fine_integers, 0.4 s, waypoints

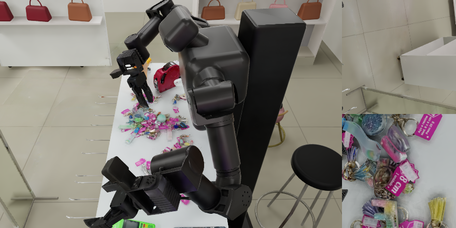R 190 -229 46, -35 22 -91, -52 -85 -1, 40. L 377 443 239, 76 -31 -58, -38 -93 0, 103. Camera 221 929 989, -9 -75 -66, -99 12 1
19003,-22895,4606,-28537,7981,6050,4017,37695,44343,23932,25940,-5116,13467,10300

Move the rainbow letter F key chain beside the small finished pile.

19202,-22919,1406,-28099,7955,7010,3448,37695,44342,23932,25940,-5116,13467,10300
